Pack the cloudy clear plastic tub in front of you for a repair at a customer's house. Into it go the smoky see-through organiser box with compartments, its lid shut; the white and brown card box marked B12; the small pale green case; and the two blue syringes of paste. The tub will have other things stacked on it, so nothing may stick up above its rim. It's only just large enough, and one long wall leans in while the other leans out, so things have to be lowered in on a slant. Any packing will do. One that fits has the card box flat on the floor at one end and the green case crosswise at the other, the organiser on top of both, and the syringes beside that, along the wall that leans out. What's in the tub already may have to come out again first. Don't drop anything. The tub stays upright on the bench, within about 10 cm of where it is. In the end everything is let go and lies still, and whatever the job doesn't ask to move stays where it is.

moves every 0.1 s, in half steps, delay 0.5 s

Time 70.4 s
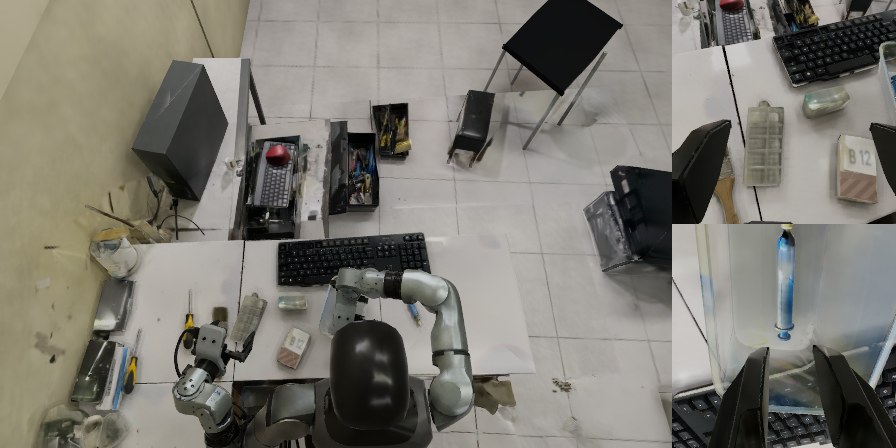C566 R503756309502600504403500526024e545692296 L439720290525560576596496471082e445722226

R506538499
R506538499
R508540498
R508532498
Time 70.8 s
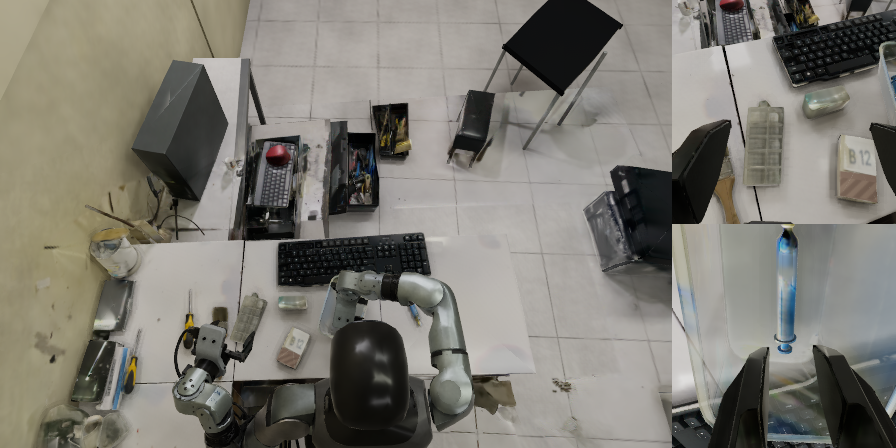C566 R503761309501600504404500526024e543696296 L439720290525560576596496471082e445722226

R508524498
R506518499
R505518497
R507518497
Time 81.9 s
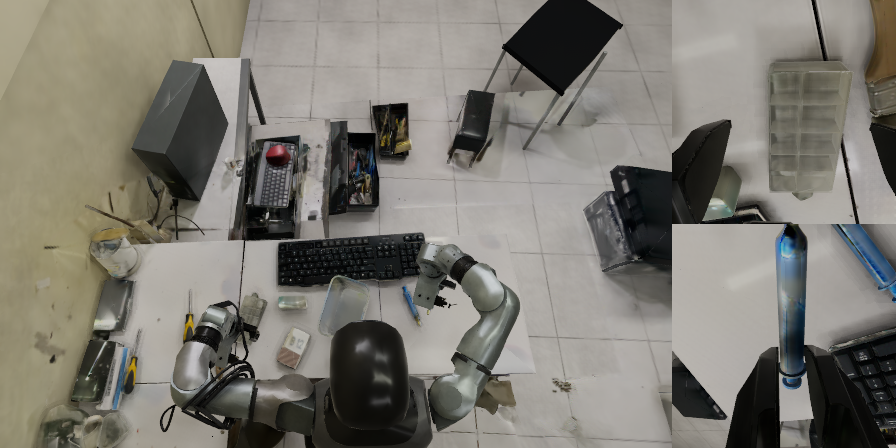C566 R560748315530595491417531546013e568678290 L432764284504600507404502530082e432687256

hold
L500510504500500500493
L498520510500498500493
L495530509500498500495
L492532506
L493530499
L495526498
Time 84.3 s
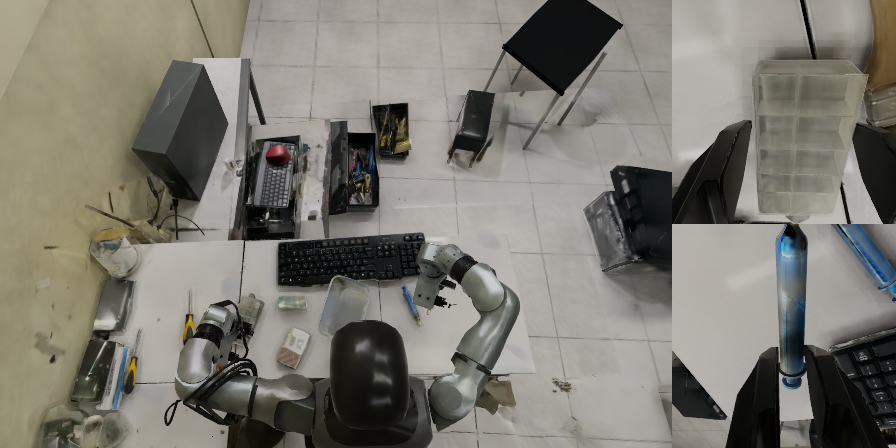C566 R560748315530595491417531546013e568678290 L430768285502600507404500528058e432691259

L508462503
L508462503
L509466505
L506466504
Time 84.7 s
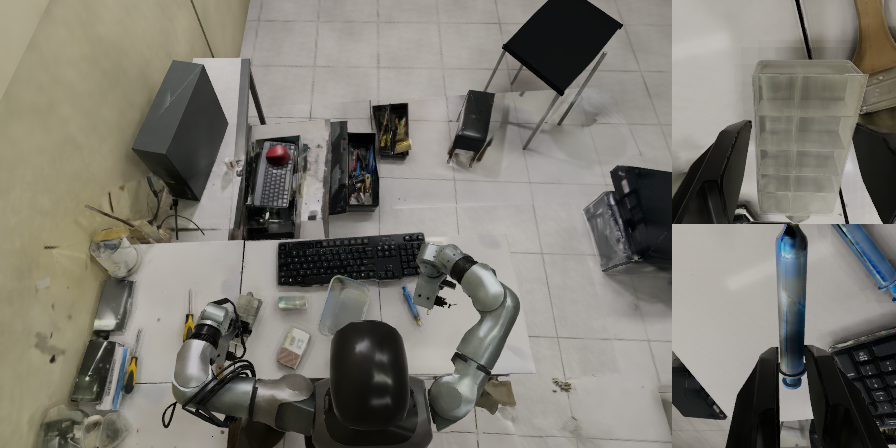C566 R560748315530595491417531546013e568678290 L430763286502600507404500528058e432688257

L506466504
L504462505
L503462505
L503462505
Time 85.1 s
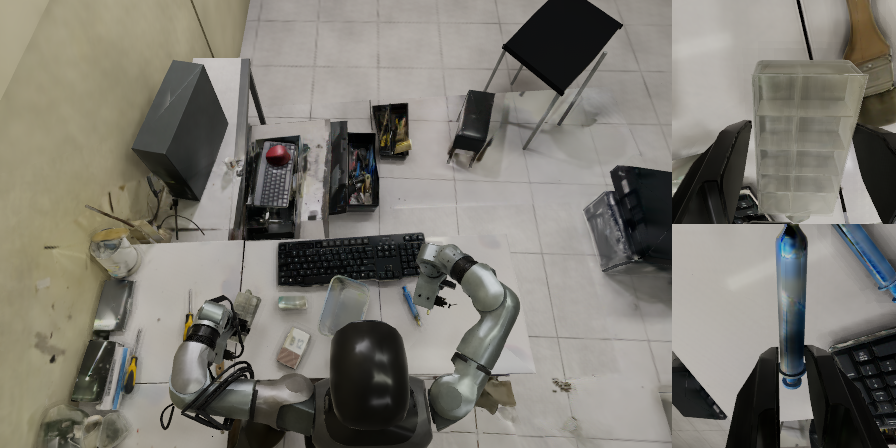C566 R560748315530595491417531546013e568678290 L431757286502600507404500528058e432685256

L502462504
L502464504
L502476504
L502488504
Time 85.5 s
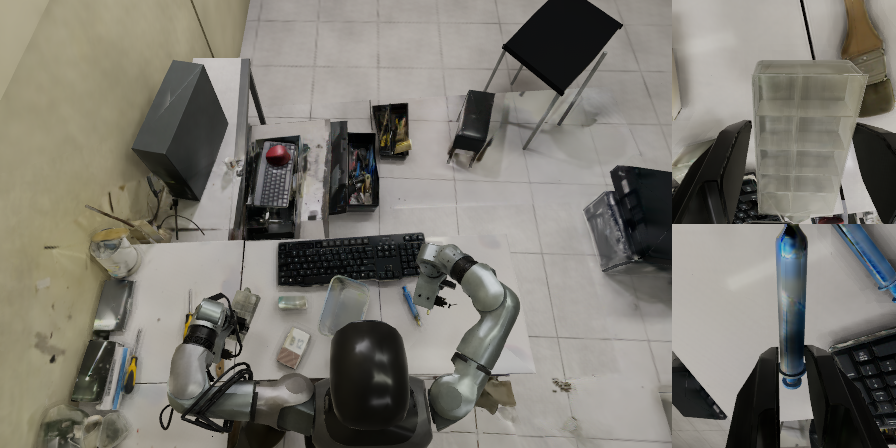C566 R560748315530595491417531546013e568678290 L431752286503600507404501528058e432684254

L503494505
L503494505
L503494505
L503494505
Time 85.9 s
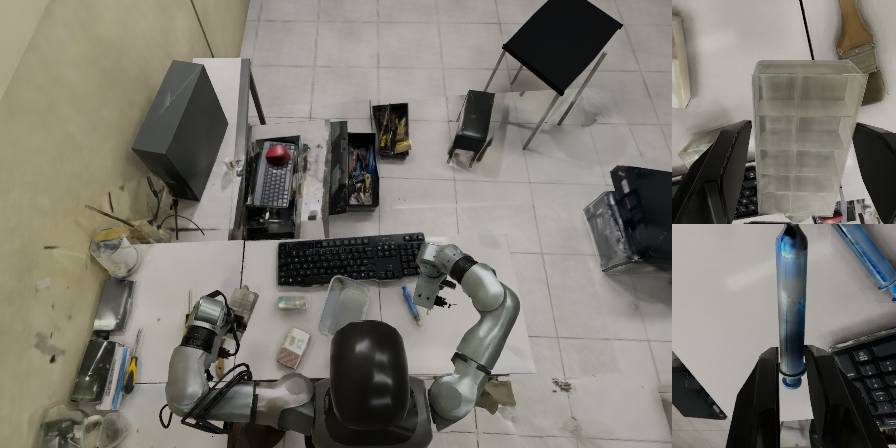C566 R560748315530595491417531546013e568678290 L431746286503600507404501528058e432682253

L503494505
L502496504
hold
hold
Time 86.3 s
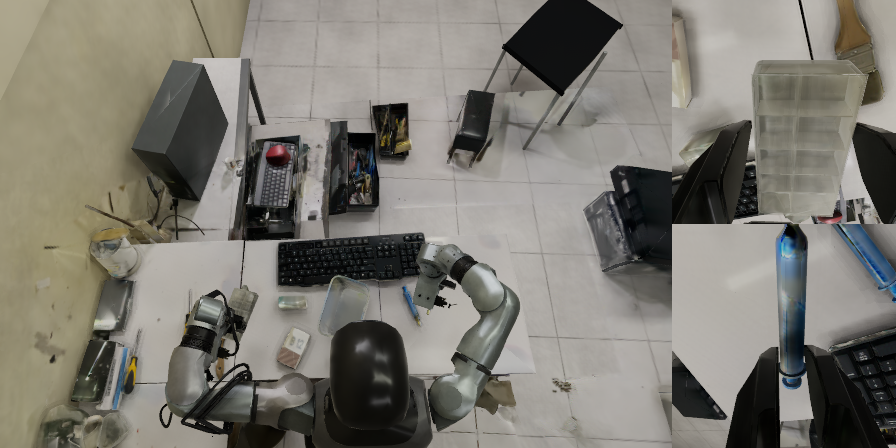C566 R560748315530595491417531546013e568678290 L431746285503600506404501528058e432682253

hold
L503502501e501502502
L512504508501502497490e500504504
L526508514503504492490e500506509
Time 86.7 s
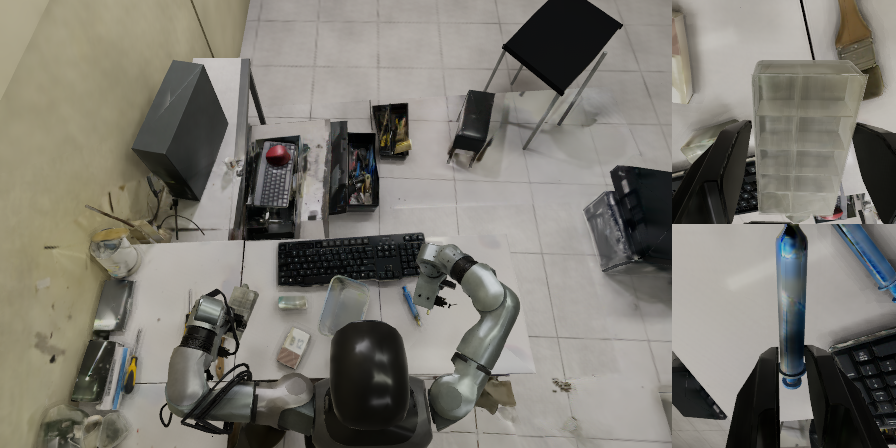C566 R560748315530595491417531546013e568678290 L431745286504600507404501528058e432682253

L543514522505506487490e500510515
L555516529507506486490e500512520
L571516535509508482490e501514526
L581514537508506479490e503514530
L589514536507506477490e504514533
L600510535507506477490e509514538
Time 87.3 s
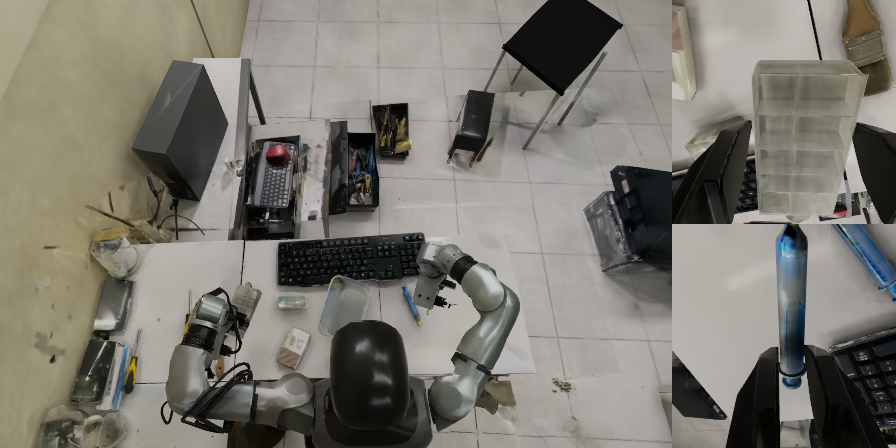C566 R560748315530595491417531546013e568678290 L434746288505599509405503530058e432683255

L603506532505504478490e510512540
L610500528502502477490e513510542
L611496521499500478490e517510545
L608492514496496482490e521508545
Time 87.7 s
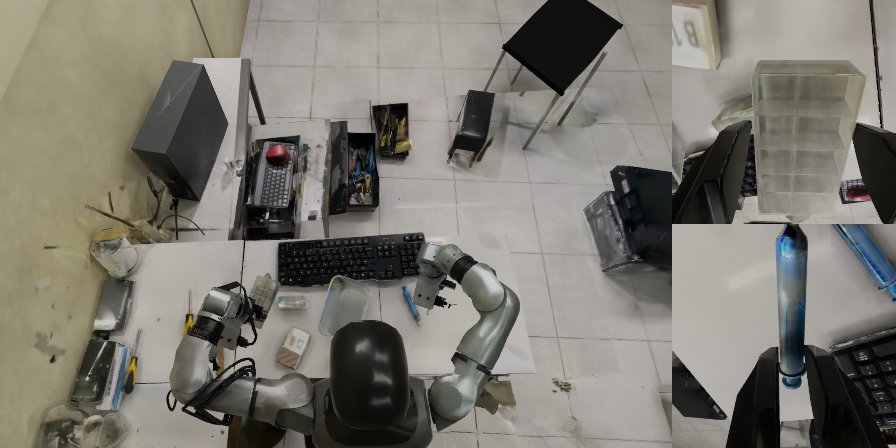C566 R560748315530595491417531546013e568678290 L446749295515598514407509536058e432685259

L604488509492496484490e524504546
L598484503490496487490e528500546
L590484494486494493490e530498546
L582484486483494497490e533496542
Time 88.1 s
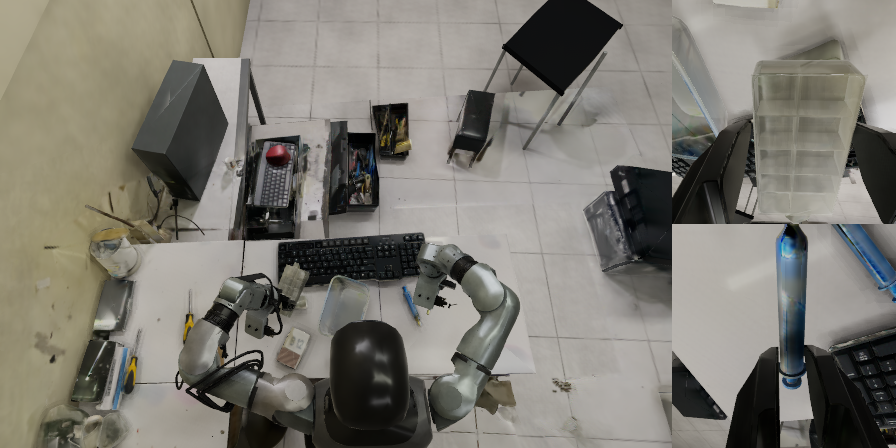C566 R560748315530595491417531546013e568678290 L464749301527595518410518540058e435687267

L572484480481494502490e535494541
L561486474479494507490e535490537
L549486468476494511490e536488534
L539488464475496514490e536486530
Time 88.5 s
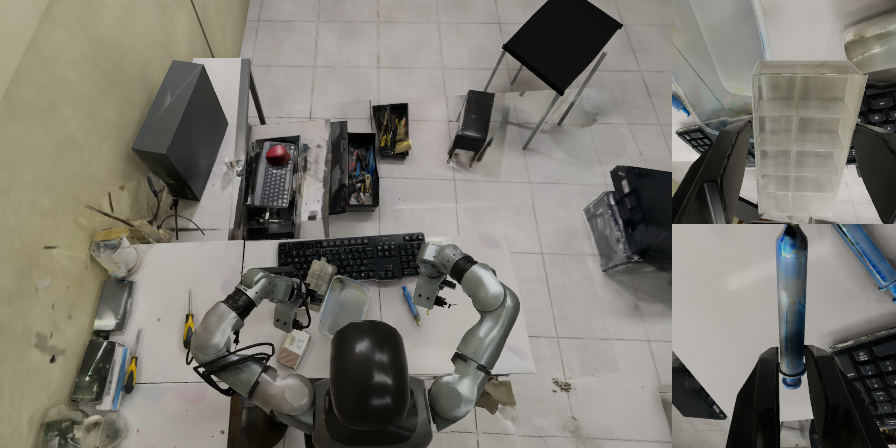C566 R560748315530595491417531546013e568678290 L481747303534593515412525540058e439688275

L530488464477496517490e534486526
L522488466478496519490e532486522
L515488466480498518490e531488519
L510490469482498517490e527488516
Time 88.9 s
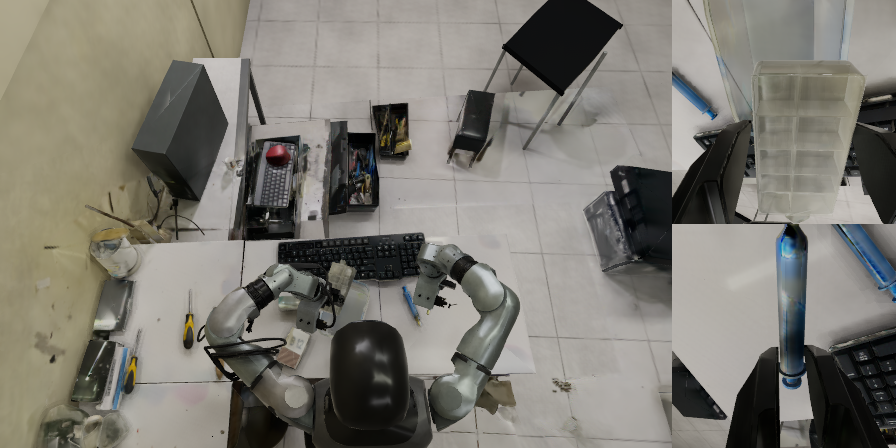C566 R560748315530595491417531546013e568678290 L493744300530595507410526536058e445687282

L506490475485500516490e523490511
L504492480488500512490e518492509
L505494487493500508490e511494506
L504496494e505494502
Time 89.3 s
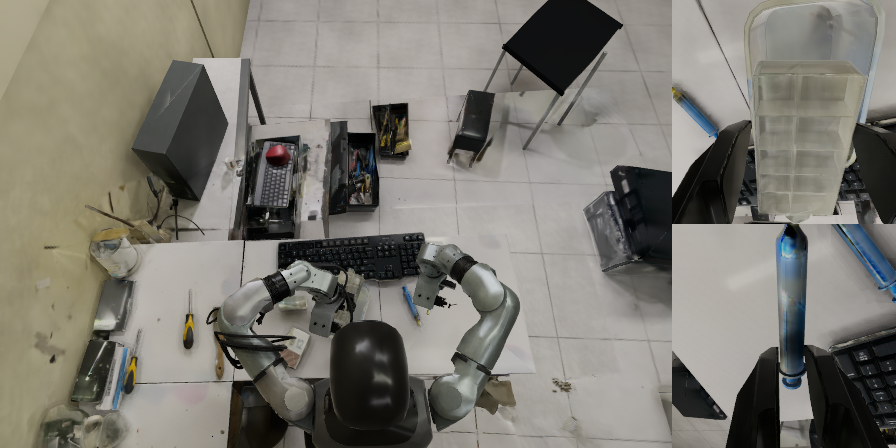C566 R560748315530595491417531546013e568678290 L498742295519598496407519532058e451685287

L505496496
L505496496
L505496496
L505496496
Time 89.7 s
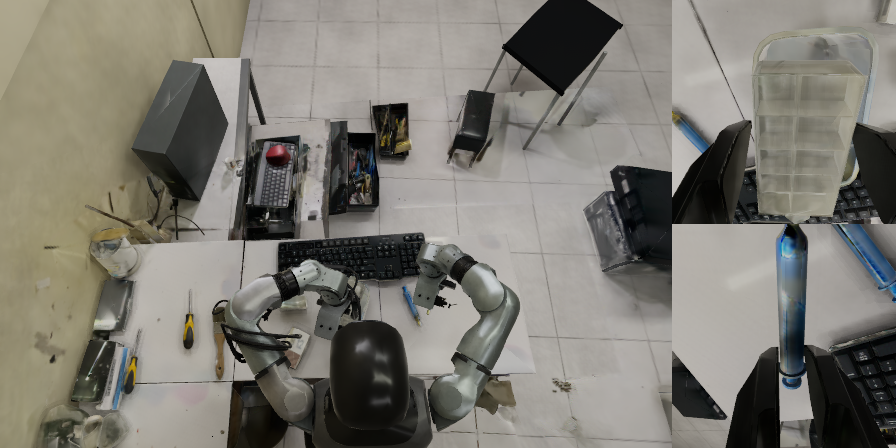C566 R560748315530595491417531546013e568678290 L498740291510599489406513531058e454684289

L504496498
L502498499
hold
hold
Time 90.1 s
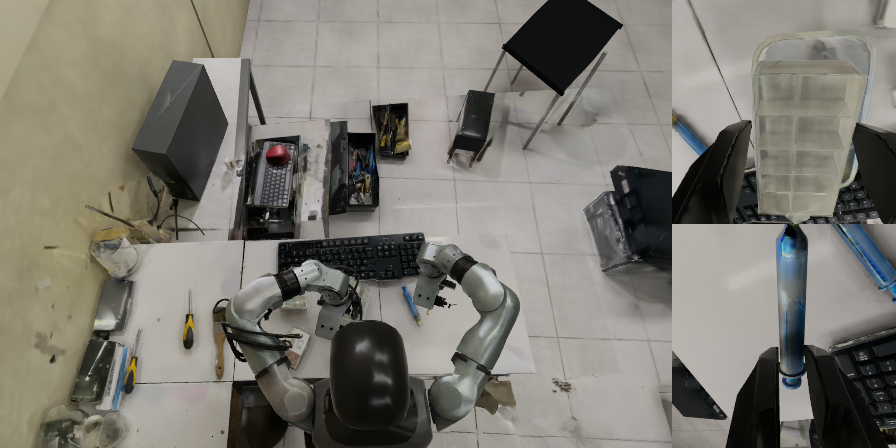C566 R560748315530595491417531546013e568678290 L499740291509599488405512530058e455683289

hold
L498512501500498500490
L496522502
L496532502
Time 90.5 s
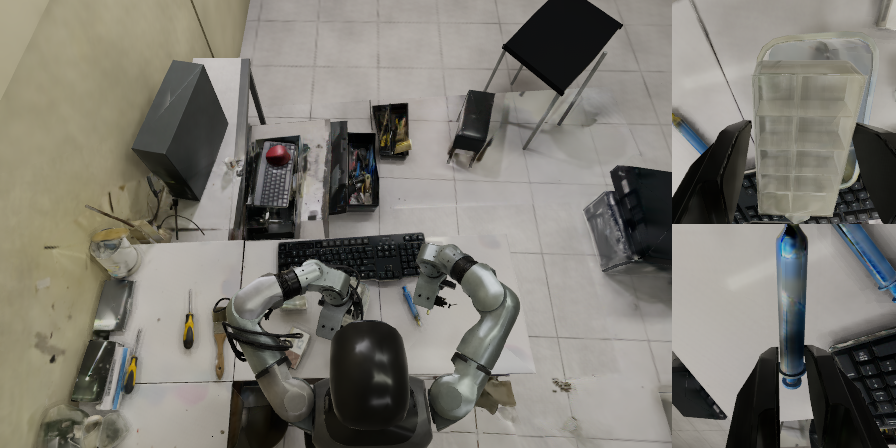C566 R560748315530595491417531546013e568678290 L499740290509599487406512530058e455683289

L497536503
L500536504
L498536505
L496536506
L496532506
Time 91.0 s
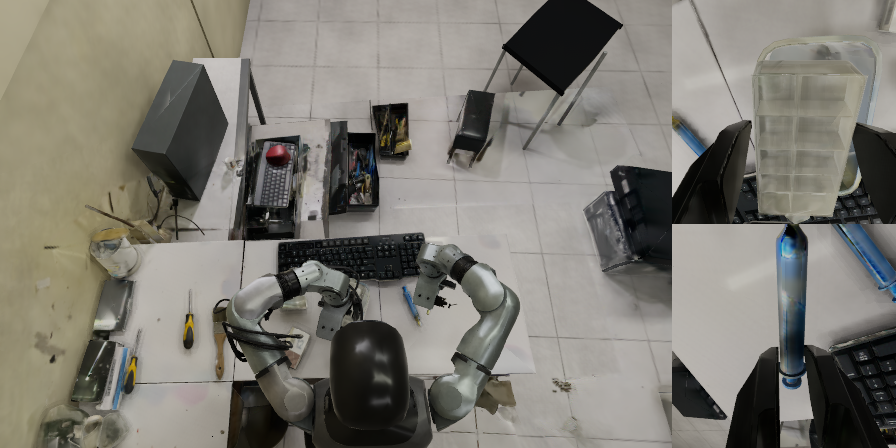C566 R560748315530595491417531546013e568678290 L499742290509599486405513530058e455684289

L498532505
L498534505
L498536505
L496536506
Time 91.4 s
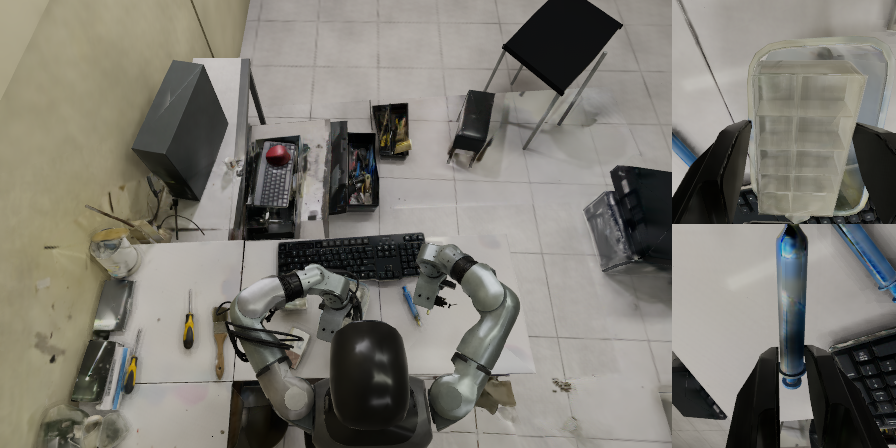C566 R560748315530595491417531546013e568678290 L499747290509599486405513530058e456687290

L496528506
L497528503
L497530503
L497536503
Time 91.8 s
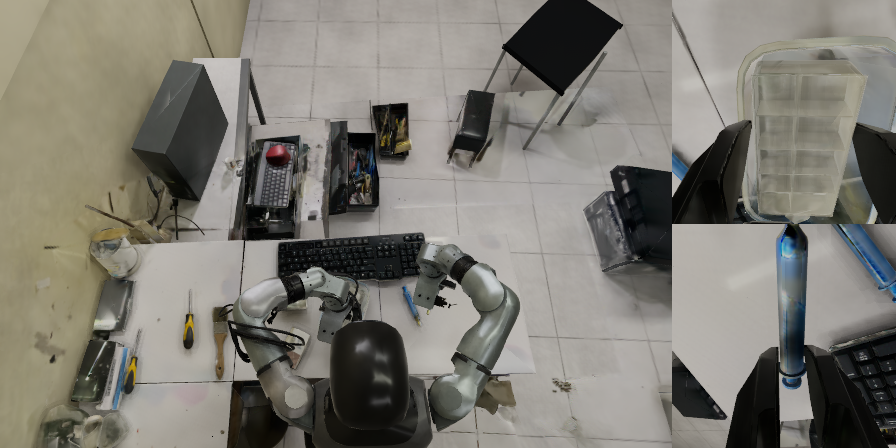C566 R560748315530595491417531546013e568678290 L499753290509599486405513530058e456691291

L496528506
L498520505
L497514503
L496514502
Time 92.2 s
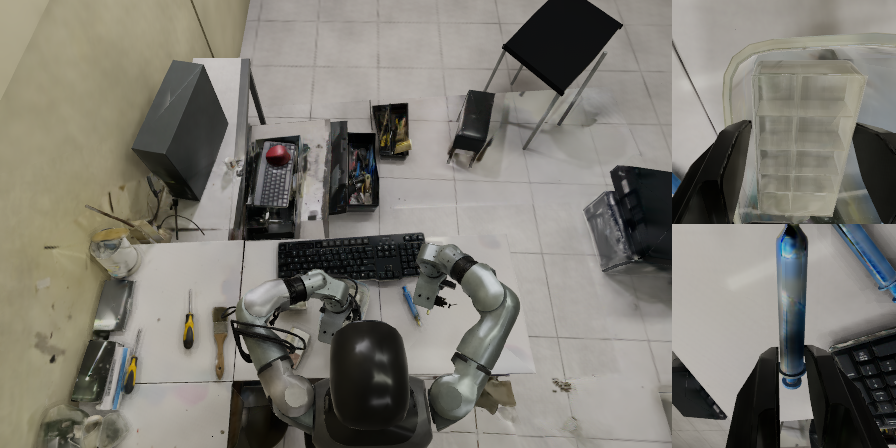C566 R560748315530595491417531546013e568678290 L499758290510599486405513530058e457694291

L496512502500498500514
L498508501500500500505
L498504501
L497504499
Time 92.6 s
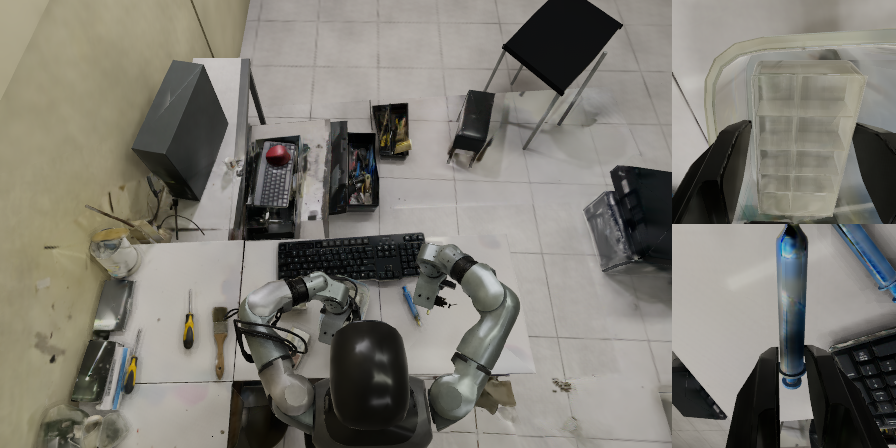C566 R560748315530595491417531546013e568678290 L499762290509599487405513530058e458697291

L496504500
L496504502
L497504499
L497490499
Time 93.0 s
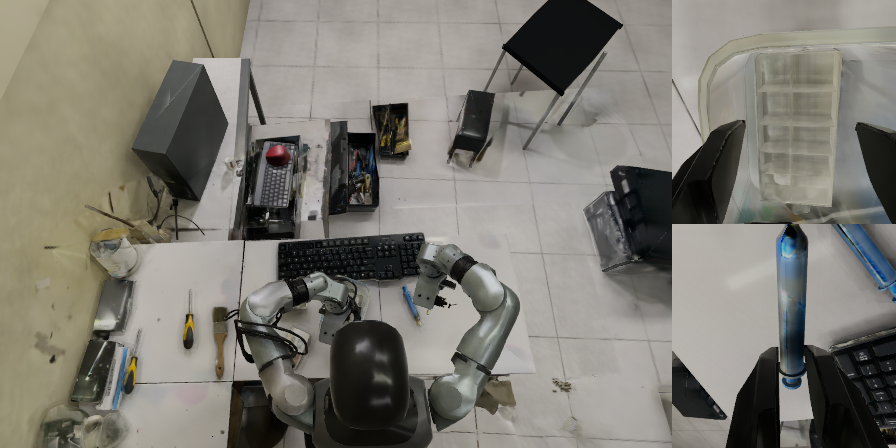C566 R560748315530595491417531546013e568678290 L499764290510599487405513529064e458697291

L499478498
L500478500
L503474497
L504468498
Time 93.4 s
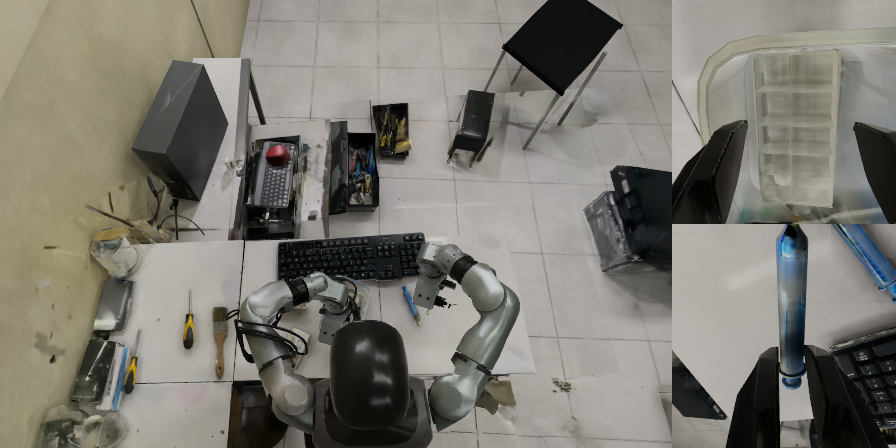C566 R560748315530595491417531546013e568678290 L499764290510599487405513529062e458697291

L505472497
L507472497
L505468497
L504474498
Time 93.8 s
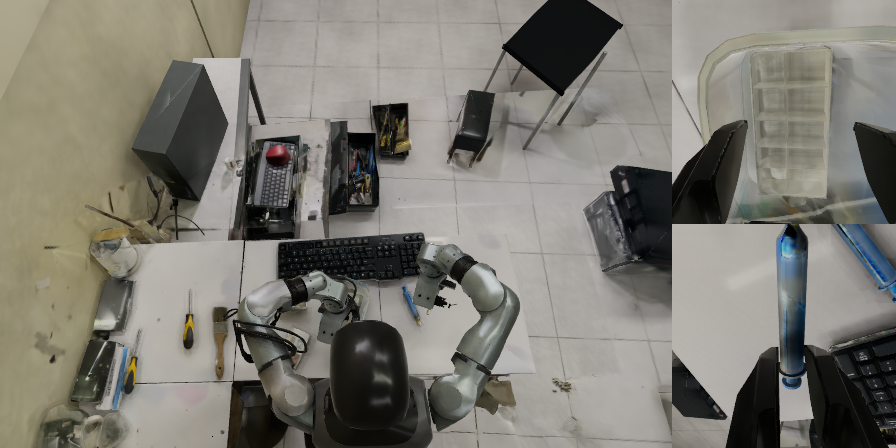C566 R560748315530595491417531546013e568678290 L498762291509599488405512529062e458696291

L503474497499498498484
L504470498499498498484
L506472499499500498491
L505474497499484498500
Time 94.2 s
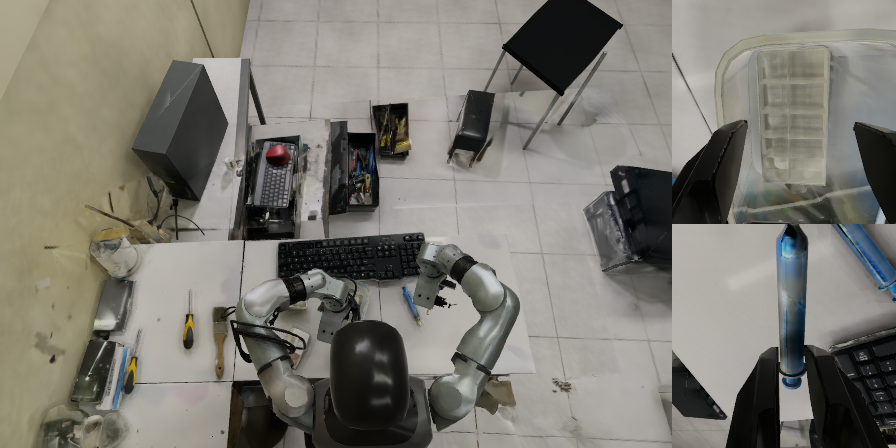C566 R560748315530595491417531546013e568678290 L498757291509599487405512529062e457693291

L505470497497468499500
L505464497497456499500
L507462497496454500500
L507462497496454502500
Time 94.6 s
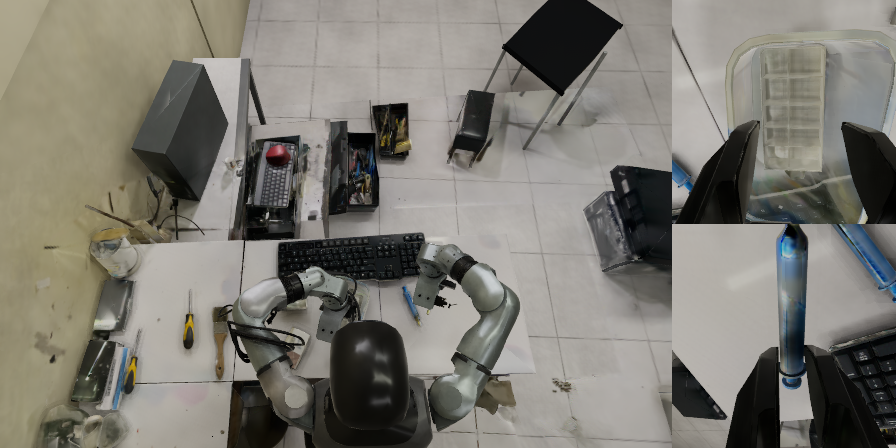C566 R560748315530595491417531546013e568678290 L498753291508599488405511529047e456690290

L507464497496456500500
L505464497496454500500
L504464498496454500500
L505464497496454502500
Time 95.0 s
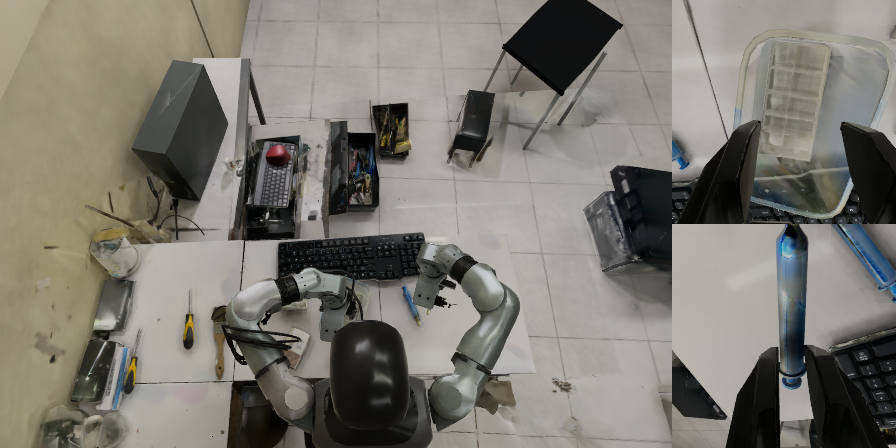C566 R560748315530595491417531546013e568678290 L499748291510599489401511511047e453687289

L505464496496454502500
L503464497496454502500
L501466497496454502500
L501478497496470500500
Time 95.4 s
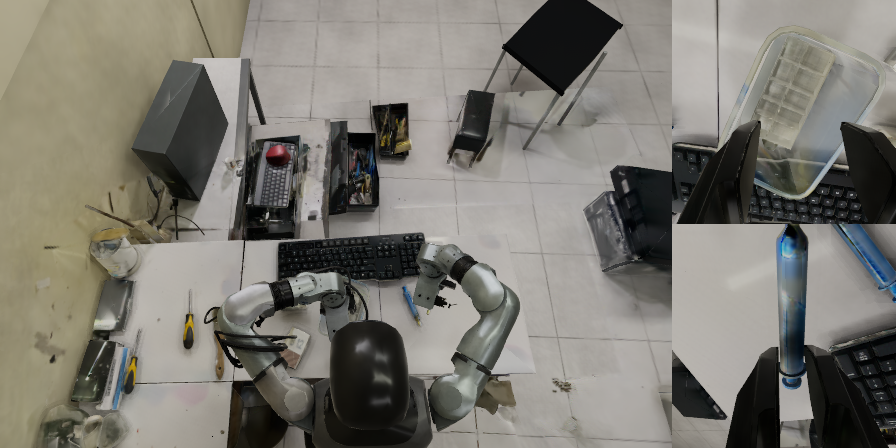C566 R560748315530595491417531546013e568678290 L501742292512599490402510483047e451684287

L503490497497486499500
L502496499
L503496501
L503496501
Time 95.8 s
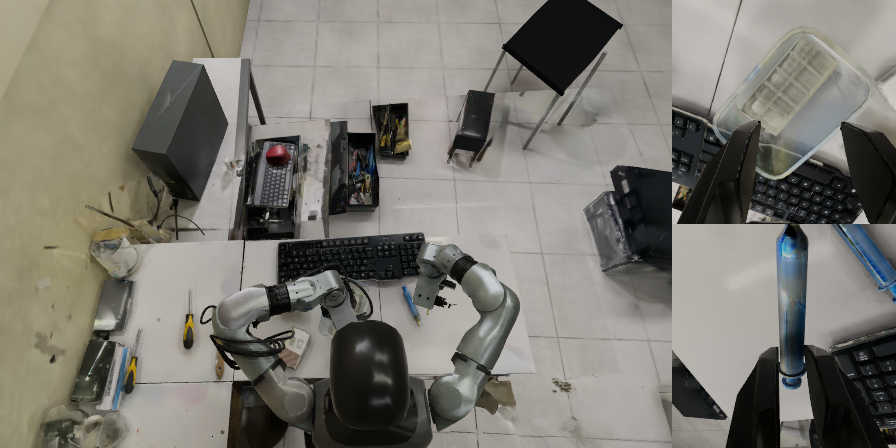C566 R560748315530595491417531546013e568678290 L502736292513599493410508457047e450680285

L503496501
L502496499
hold
hold
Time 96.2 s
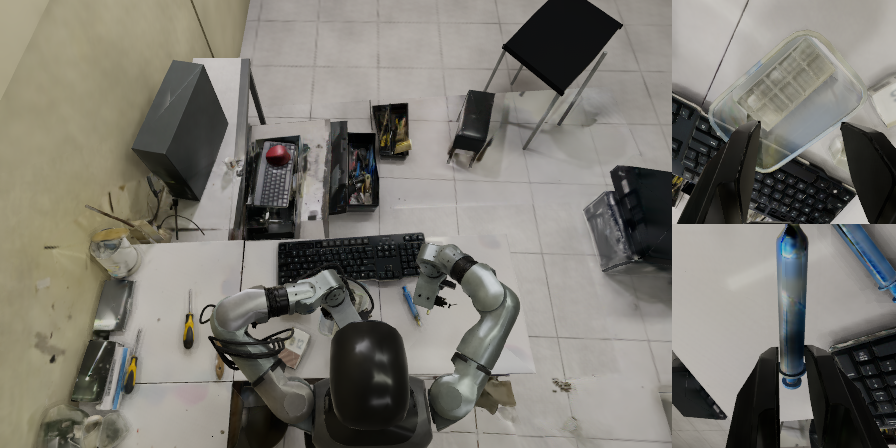C566 R560748315530595491417531546013e568678290 L503734292513599493415507448047e449679284

hold
hold
L492512512497482497500e495508498
L466548545490438492500e477526489
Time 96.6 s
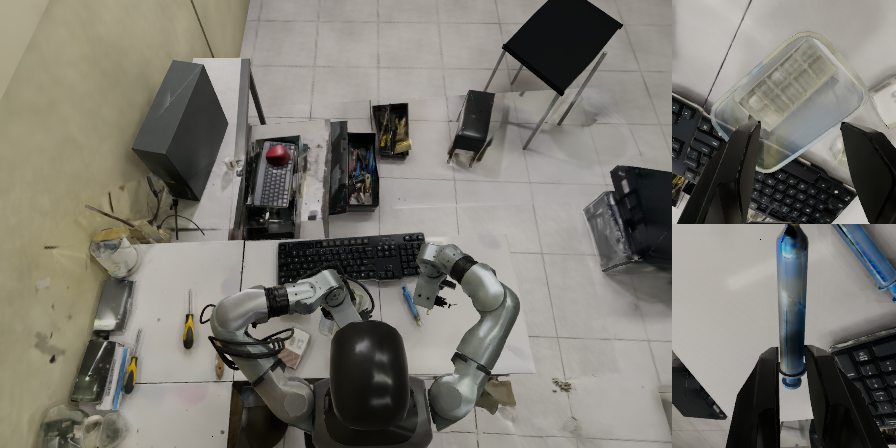C566 R560748315530595491417531546013e568678290 L503734292513599493415508449047e449679284

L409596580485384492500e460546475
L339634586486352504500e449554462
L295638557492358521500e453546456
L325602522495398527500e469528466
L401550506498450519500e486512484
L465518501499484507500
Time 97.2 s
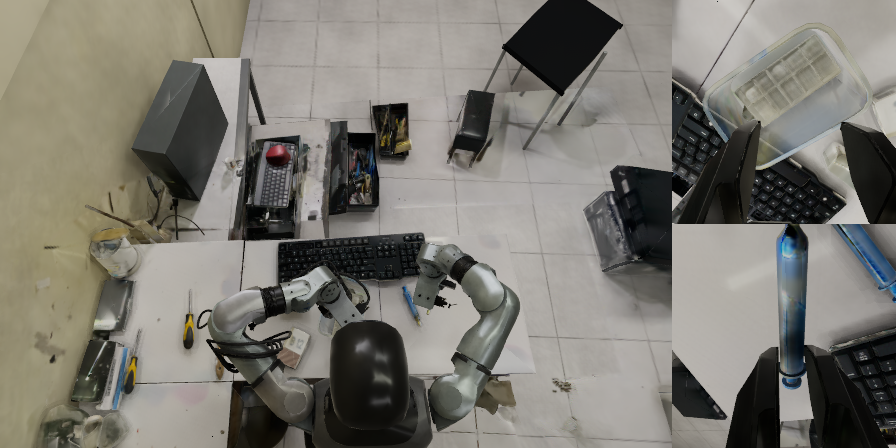C566 R560748315530595491417531546013e568678290 L500738298519598492429508431047e447682283

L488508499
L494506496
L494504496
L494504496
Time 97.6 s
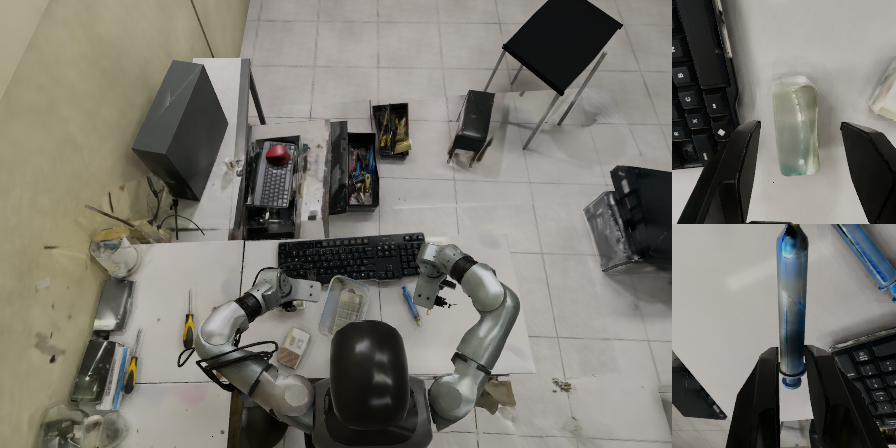C566 R560748315530595491417531546013e568678290 L472759310513599499495500400047e440689276

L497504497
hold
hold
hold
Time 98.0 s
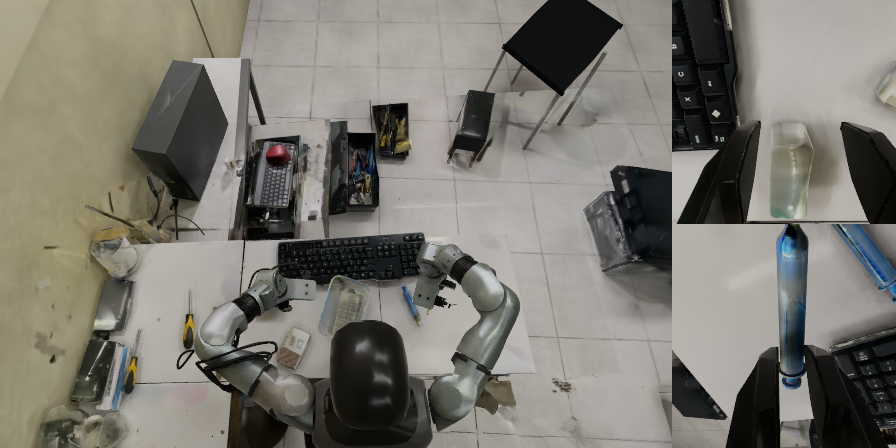C566 R560748315530595491417531546013e568678290 L469760311511599500499500400047e439689276

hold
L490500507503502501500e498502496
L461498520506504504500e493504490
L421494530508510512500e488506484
